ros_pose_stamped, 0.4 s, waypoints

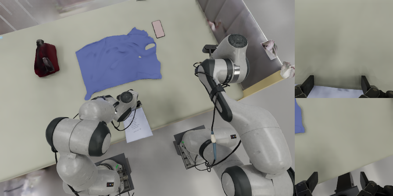R 326 -429 351, 4 -2 -100, -38 -92 1, 82. L 352 26 0, 2 -1 -100, 15 -99 2, 89. Camera 76 3 1226, 25 -9 -96, -32 -95 0
right_pose: {position: {x: 0.3265, y: -0.4286, z: 0.3513}, orientation: {x: 0.981, y: -0.195, z: 0.020, w: 0.008}}
right_gripper: {position: 0.0820}
left_pose: {position: {x: 0.3518, y: 0.0257, z: -0.0005}, orientation: {x: 0.997, y: 0.077, z: 0.007, w: 0.008}}
left_gripper: {position: 0.0892}

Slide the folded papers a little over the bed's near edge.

right_pose: {position: {x: 0.3274, y: -0.3571, z: 0.3202}, orientation: {x: 0.995, y: -0.077, z: 0.059, w: 0.019}}
right_gripper: {position: 0.0795}
left_pose: {position: {x: 0.3468, y: 0.0338, z: 0.0384}, orientation: {x: 0.996, y: 0.085, z: -0.003, w: -0.001}}
